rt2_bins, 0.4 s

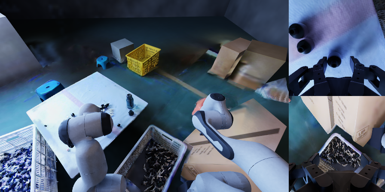R 326 -299 311, 0 -3 -100, -100 -5 0, 85. L 461 451 26, -4 1 -100, -91 -41 3, 48. Camera -89 80 1114, 67 -1 -74, -2 -100 -1

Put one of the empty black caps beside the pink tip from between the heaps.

0 128 128 128 128 128 128 0 128 128 128 128 128 128 111
